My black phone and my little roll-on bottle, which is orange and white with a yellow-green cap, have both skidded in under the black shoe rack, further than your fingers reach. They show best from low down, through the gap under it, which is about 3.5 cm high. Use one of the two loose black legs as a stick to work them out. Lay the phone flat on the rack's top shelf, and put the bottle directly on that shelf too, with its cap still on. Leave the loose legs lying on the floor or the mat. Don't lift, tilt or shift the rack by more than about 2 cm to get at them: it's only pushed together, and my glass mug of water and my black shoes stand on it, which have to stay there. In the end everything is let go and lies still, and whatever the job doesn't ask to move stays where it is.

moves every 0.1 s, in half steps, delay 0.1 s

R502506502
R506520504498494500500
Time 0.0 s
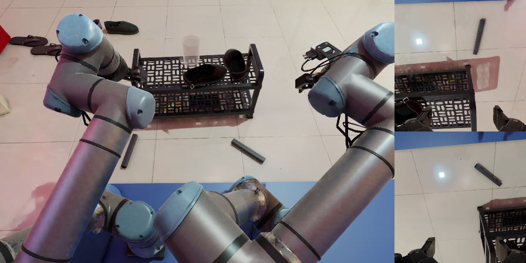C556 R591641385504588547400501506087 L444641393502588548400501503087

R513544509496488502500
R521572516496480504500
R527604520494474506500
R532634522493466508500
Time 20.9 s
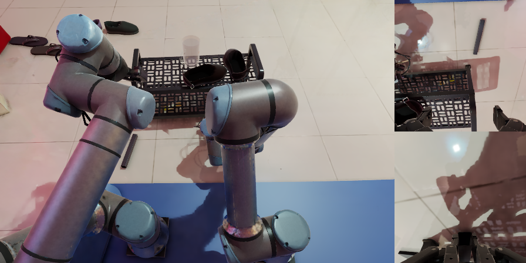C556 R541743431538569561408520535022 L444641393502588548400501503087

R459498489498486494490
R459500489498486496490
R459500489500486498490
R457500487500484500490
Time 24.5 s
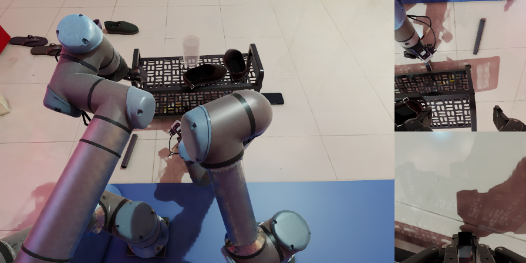C556 R493743414501569572405523480022 L444641393502588548400501503087

R457500487500484500490
R461500487500486500490
R463498489500488500490
R467498490502488500490
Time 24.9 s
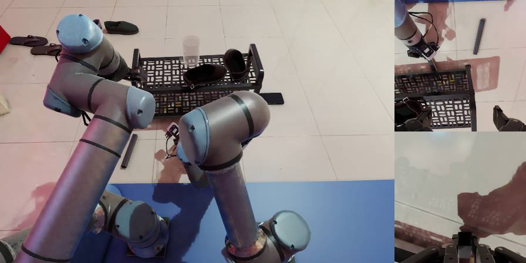C556 R488743412497569572406523474022 L444641393502588548400501503087

R471498492502490500490
R473500492502490500490
R480500495500492500490
R480500495500494500490
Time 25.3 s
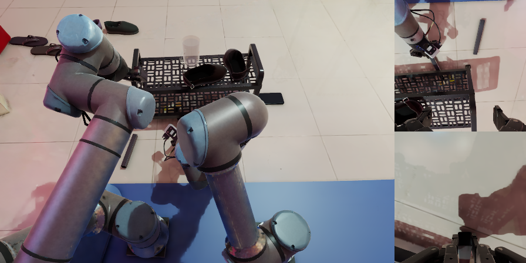C556 R484743411494569572408523470022 L444641393502588548400501503087

R482498497500494500490
R482498497500494500490
R484500497500494500490
R484500497500494500490
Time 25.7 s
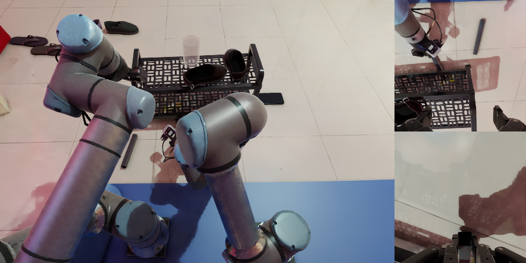C556 R482743411492569572408523468022 L444641393502588548400501503087

R486500497
R486500499500494500490
R488500499
R488500499
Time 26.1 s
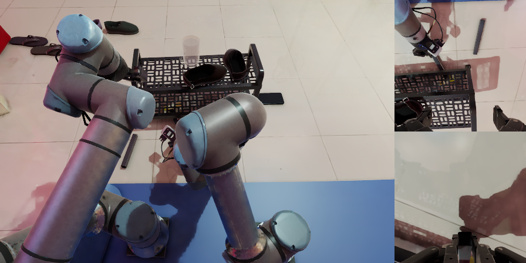C556 R481743410491569572409523466022 L444641393502588548400501503087

R490498499
R490498499500496502490
R490500499
R490500499
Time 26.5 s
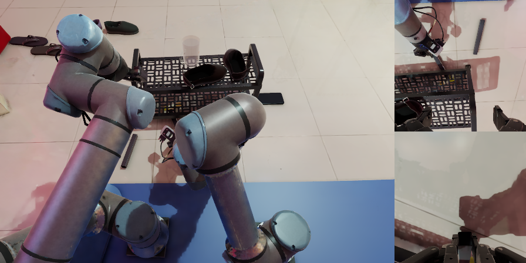C556 R480743410489569571409523465022 L444641393502588548400501503087

R490498501
R490498501502496500490
R490498501
R490500499
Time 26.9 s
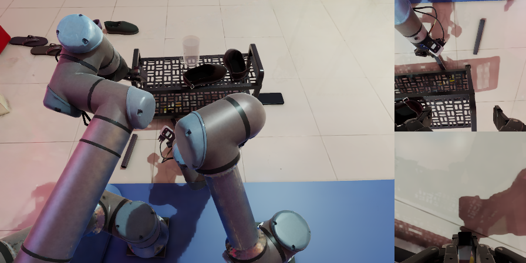C556 R479743410489569571410522464022 L444641393502588548400501503087

R490498499
R492500499
R494498502
hold
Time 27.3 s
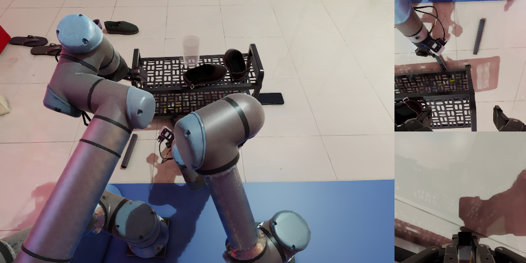C556 R478743410488569572410523463022 L444641393502588548400501503087

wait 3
R488500501500496500490
R476500502500494500490
R470500504500492500490
R463500507500494500490
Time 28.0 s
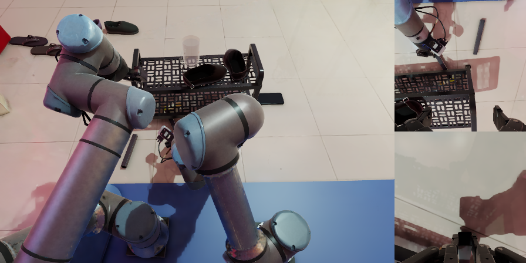C556 R476743410487569572411523462022 L444641393502588548400501503087

R459500511
R465502509
R465502515
R467502518498502500490
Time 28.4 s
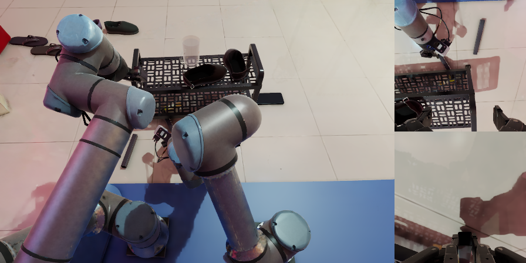C556 R471743412486569571411523460022 L444641393502588548400501503087

R473500516
R472500520500504500490
R472500524500506500490
R474500524500506500490
